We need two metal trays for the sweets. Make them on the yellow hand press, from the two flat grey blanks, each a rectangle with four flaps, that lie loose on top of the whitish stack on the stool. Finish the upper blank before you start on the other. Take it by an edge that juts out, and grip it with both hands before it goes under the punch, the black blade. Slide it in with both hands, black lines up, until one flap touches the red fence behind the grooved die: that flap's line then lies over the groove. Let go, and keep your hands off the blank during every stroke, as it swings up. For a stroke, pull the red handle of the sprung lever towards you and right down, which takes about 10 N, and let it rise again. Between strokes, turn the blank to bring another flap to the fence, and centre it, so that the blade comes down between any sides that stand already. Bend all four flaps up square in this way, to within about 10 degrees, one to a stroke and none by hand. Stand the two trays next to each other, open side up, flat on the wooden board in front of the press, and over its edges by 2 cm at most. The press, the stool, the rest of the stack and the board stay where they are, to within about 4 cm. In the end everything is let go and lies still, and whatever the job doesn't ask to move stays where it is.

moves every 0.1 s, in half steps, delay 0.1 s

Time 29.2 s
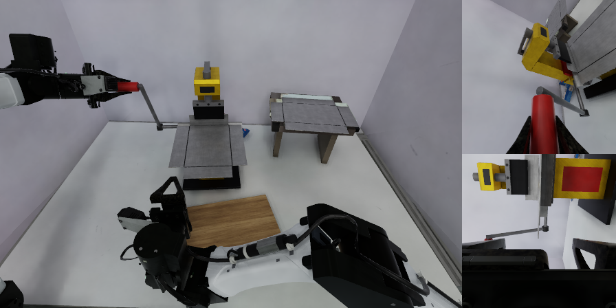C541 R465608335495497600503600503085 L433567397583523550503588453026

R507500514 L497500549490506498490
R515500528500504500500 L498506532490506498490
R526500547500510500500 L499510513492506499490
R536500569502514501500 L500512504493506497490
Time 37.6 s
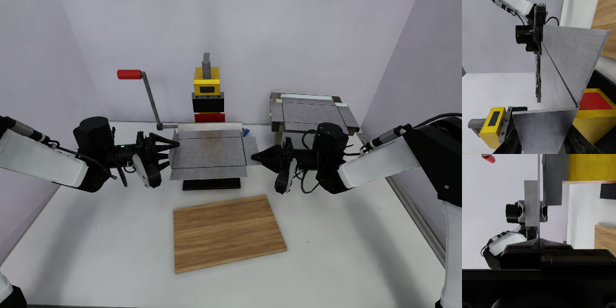C541 R515605359400498506498600498002 L468596367598506520495600494041

R500498511 L498500510
R498502521 L496502520
R494506545 L494506545
R492510566 L492510566
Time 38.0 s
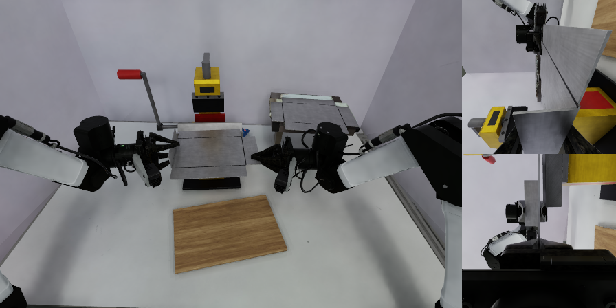C541 R515605361400498506498600498002 L467596368598506520495600495041

R492512572 L492512572
R491510568 L491514568
R494508552 L495510550
R496504542 L495508539
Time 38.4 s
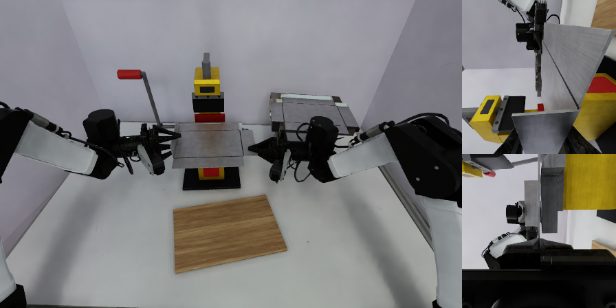C541 R513606372400497506497600499002 L466597380598506521495600496040

R497504527 L496508524
R497504518 L498508516
R499502508 L500506506
R498502504 L499506502
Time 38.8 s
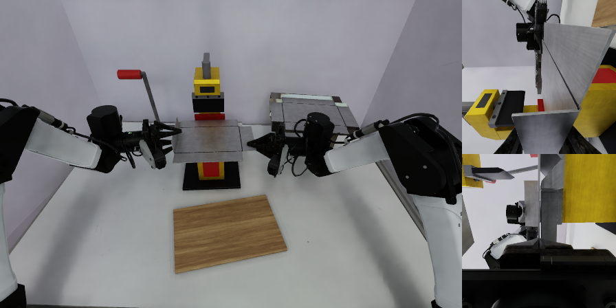C541 R513607376400497506497600499002 L466598384598506522495600496040

R498502504 L499506502
R498502504 L499506502
R498502504 L499508502
R498502504 L499508502
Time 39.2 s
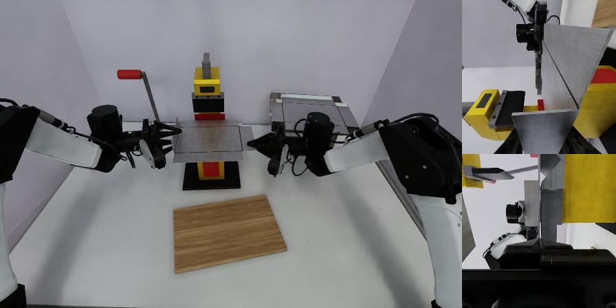C541 R513607376400497506497600499002 L466598384598506521495600496040

R498504504 L499508502
R500504504 L498508504
R500504504 L498508504
R498504504 L498508504
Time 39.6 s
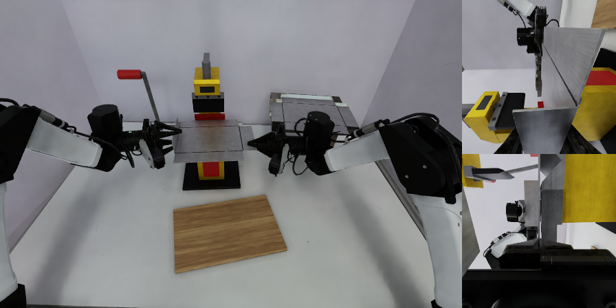C541 R513606376400497505497600499002 L466598384598505518495600496040

R500504504 L498506504
R498504504 L498506504
R500504504 L498506504
R500504504498502499540 L498506504497496501540
R500504504498502499540 L498506504497496501540
R501506503498502499540 L497500501500498500540
